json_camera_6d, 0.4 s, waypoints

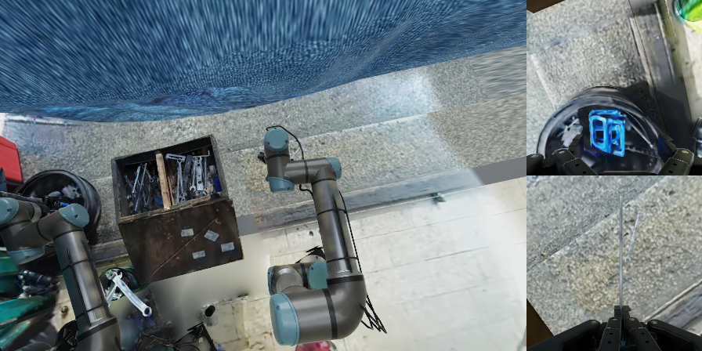R 41 -38 1143, 1 24 97, 92 38 -10, 3. L -795 161 1076, -20 21 96, -12 96 -24, 87. Camera 1347, -1 -24 -97
{"right": {"position": [0.041, -0.038, 1.143], "rotation": [0.392, -0.895, 0.216, 0.920, 0.379, -0.097], "gripper": 0.003}, "left": {"position": [-0.795, 0.161, 1.076], "rotation": [0.973, 0.162, 0.165, -0.120, 0.964, -0.237], "gripper": 0.087}}

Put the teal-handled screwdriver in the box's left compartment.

{"right": {"position": [-0.103, -0.029, 1.027], "rotation": [0.301, -0.926, 0.229, 0.953, 0.300, -0.039], "gripper": 0.000}, "left": {"position": [-0.795, 0.161, 1.076], "rotation": [0.973, 0.162, 0.166, -0.120, 0.964, -0.237], "gripper": 0.088}}
